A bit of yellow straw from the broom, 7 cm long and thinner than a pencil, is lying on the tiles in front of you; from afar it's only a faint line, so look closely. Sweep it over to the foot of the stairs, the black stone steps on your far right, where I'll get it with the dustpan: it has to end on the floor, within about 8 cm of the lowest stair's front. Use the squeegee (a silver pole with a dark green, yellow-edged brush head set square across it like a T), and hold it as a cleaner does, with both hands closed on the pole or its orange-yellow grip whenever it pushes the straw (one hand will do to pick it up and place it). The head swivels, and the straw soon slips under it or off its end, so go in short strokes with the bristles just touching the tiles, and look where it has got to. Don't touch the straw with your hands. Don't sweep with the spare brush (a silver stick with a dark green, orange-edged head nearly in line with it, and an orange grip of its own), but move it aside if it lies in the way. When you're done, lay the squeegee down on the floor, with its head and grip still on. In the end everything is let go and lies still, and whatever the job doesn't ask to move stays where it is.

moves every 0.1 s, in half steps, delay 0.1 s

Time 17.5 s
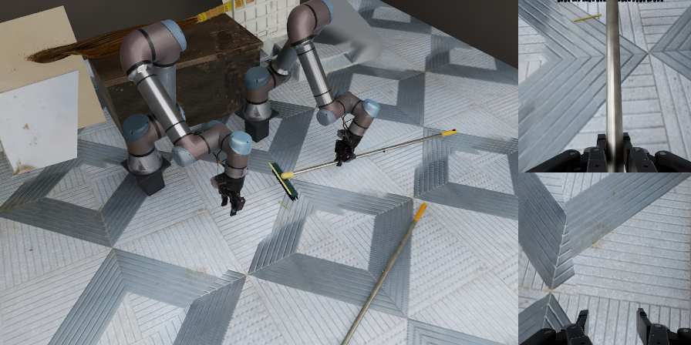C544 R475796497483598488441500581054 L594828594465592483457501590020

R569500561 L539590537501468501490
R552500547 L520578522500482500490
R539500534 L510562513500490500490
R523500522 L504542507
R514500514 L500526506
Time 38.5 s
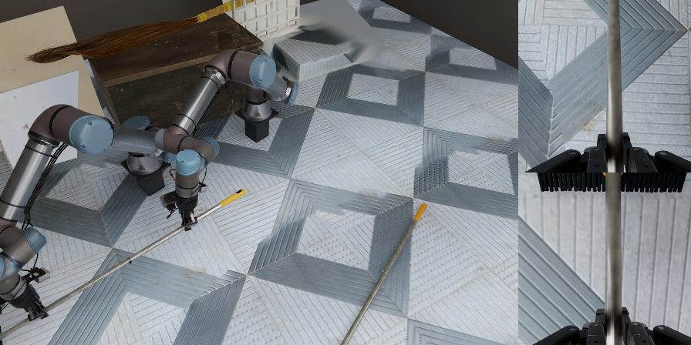C544 R318828409510599506450500587020 L434796475488599493450500587020

R390504439 L391502437
R401504444 L403502443
R417504454 L418502452
R430504461 L431502459
R448502470 L448502470
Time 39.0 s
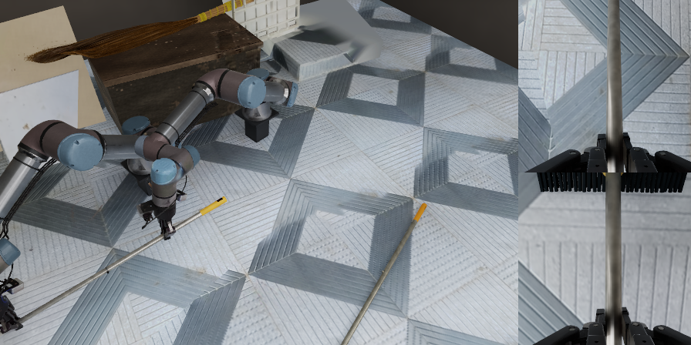C544 R301828399510599506451500587020 L418796466488599493450500587020

R463502478 L463502478
R479502488 L478502485
R487504493 L488502492
R494504497 L496502496
hold
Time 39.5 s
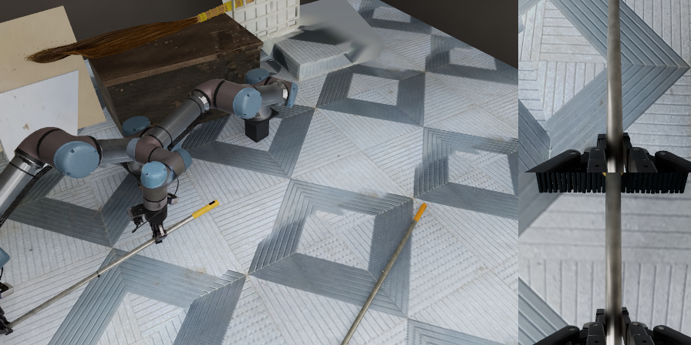C544 R296828396510599506450500587020 L412796463488599493450500587020

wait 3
R509494503 L507494501
R514484505 L511484505
R531484516497500503490 L534504519497498503490
R549482524496498507490 L554522530496498507490
R564496534490498513490 L576566542490498513490
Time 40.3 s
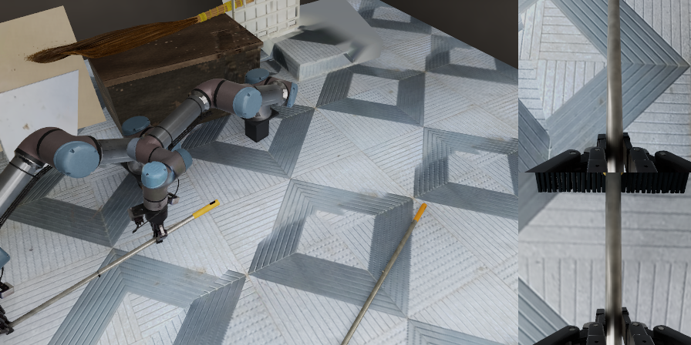C544 R297828397511599507451499587020 L413796463488599494450500587020

R577514541489498517490 L590606553489500517490
R586530546488500521490 L597638557488500521490
R589540549486500523490 L602658561486500523490
R589546549486500523490 L599670561486500523490
R589548549486500523490 L595674560485500524490
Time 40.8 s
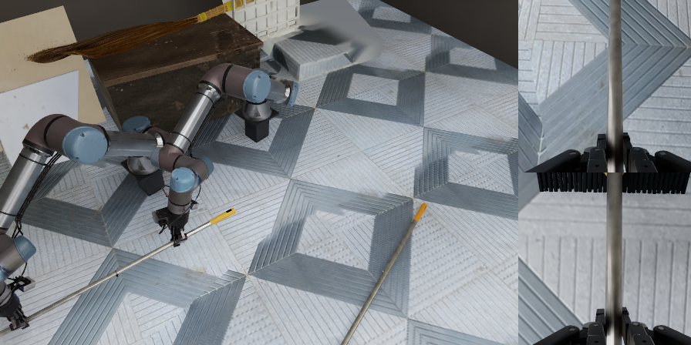C544 R307831403501600501450500587020 L426813470480597489450500586020

R582546545488500521490 L585664553486500523490
R576544542488500519490 L576654548488500521490
R563538535489500517490 L562636540489500517490
R554532530492500514490 L552616533492500514490
R542524523492500512490 L537586525495500511490
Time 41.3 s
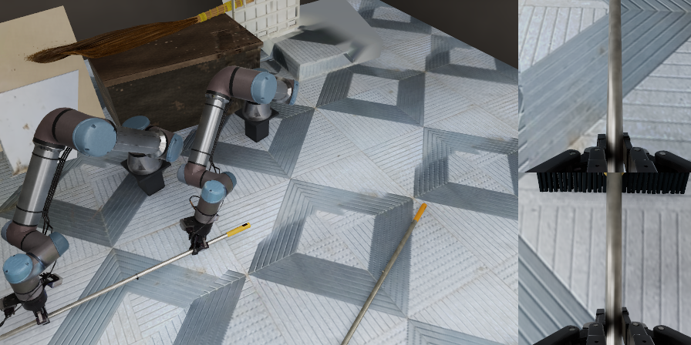C544 R318838409492600496450500587020 L438835477470594482450500586020

R531516516495500509490 L527564518495500509490
R521508509496500504490 L517540511497500506490
R514502505 L510524507
R509500503 L506512506
R507498501 L503506503
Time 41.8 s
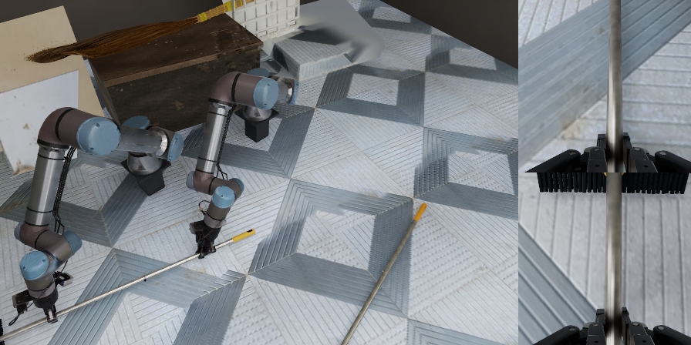C544 R322842412487599493450500587020 L443846480465592480450500586020

R506496500
R504496498
R504496498
R504496498
R503496500499500501535 L500500503500500500535
R503494500499500501535 L500498503500500500535
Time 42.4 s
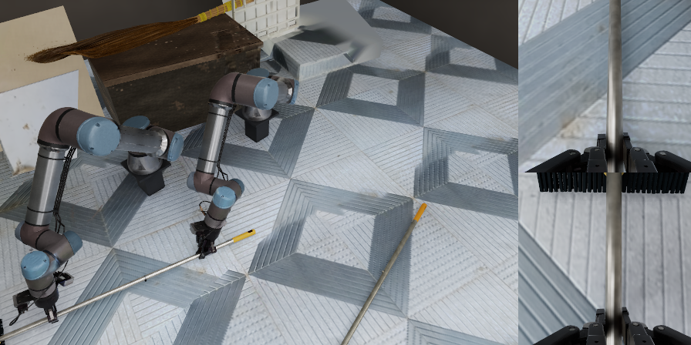C544 R323842412487599493450500587020 L443847480465591480450500586020

R503494500499500501535 L500498503500500500535
R503494500500500500535 L500498503500500500535
R501480499500500500523 L501484501500500500530
R501466499500500500508 L501470501500500500516
R501428499 L501428499
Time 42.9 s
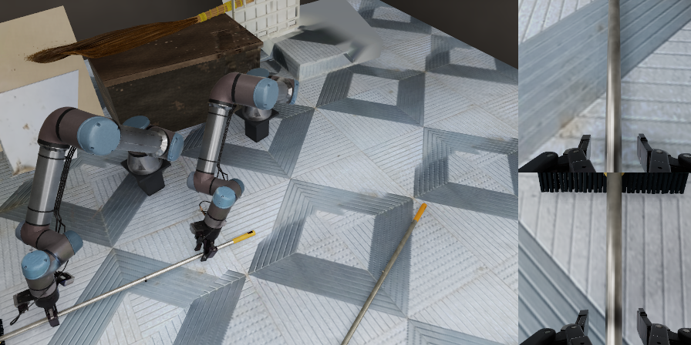C544 R323841412486599492450500587054 L443847480465591480450500586053

R501392499 L501392499
R500352500 L501352499
R499322499 L501322499
R499322499 L501322501
R500330500 L501330501
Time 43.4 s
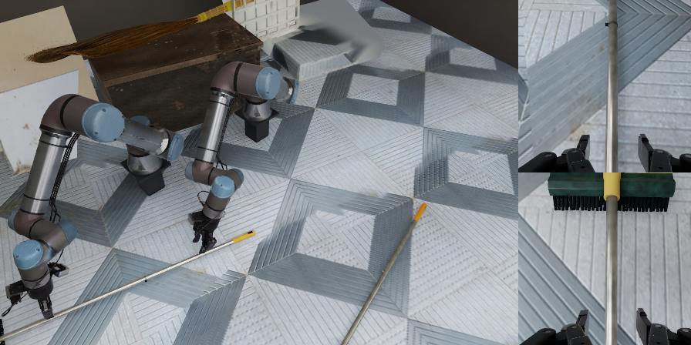C544 R323825412487599493450500587054 L443830480465591480450500586054

R500366500 L501364501
R500396500 L501396501
R500432500 L501430499
R500460500 L501456499
R499478499 L501474499
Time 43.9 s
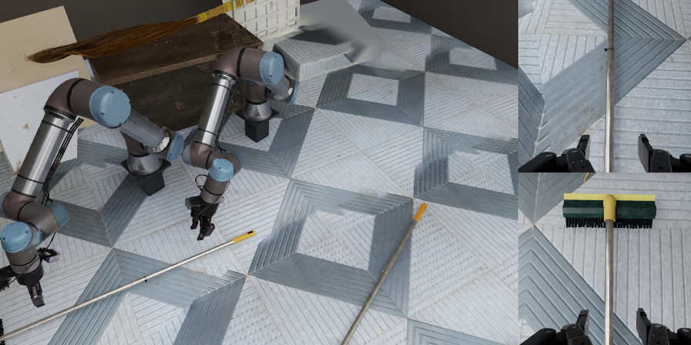C544 R323806412487599493450500587054 L443812480465592480450500586054

R499488499 L501484499
R499492499 L500490497
R499496499 L500492497
L500494497
L501496499
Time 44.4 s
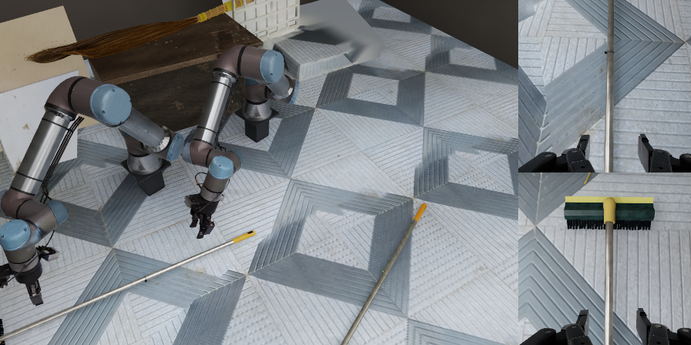C544 R323804412487599493450500587054 L443810480465592480450500586054

hold
hold
hold
hold
hold
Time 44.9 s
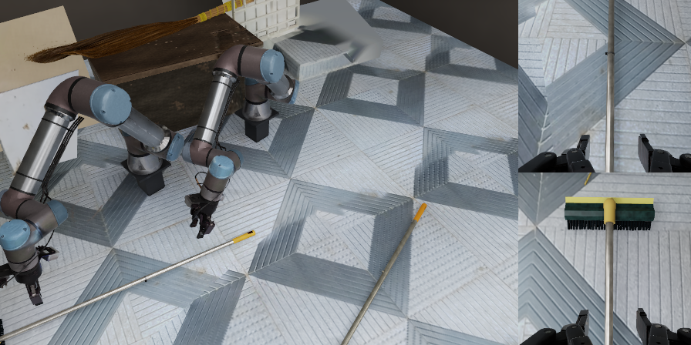C544 R323804412487599493450500587054 L443809480465591480450500586054

hold
hold
hold
hold
hold
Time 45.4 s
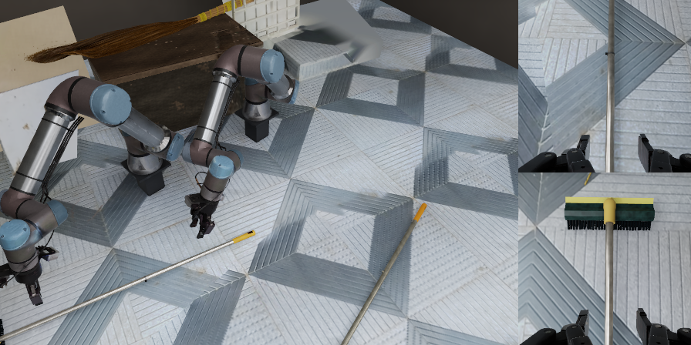C544 R323804412486599492450500587054 L443809480465591480450500586054

hold
hold
hold
hold
hold
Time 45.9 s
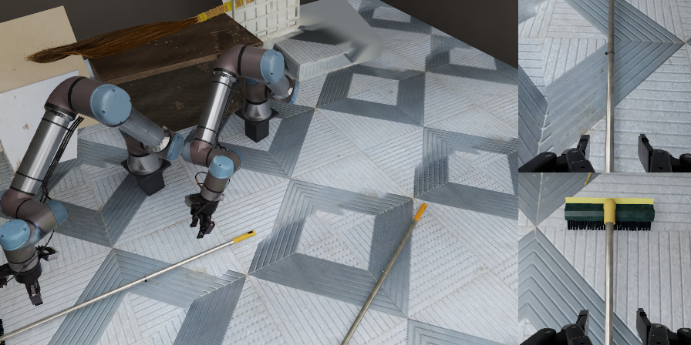C544 R323804412486599492450500587054 L443809480465591480450500586054

done
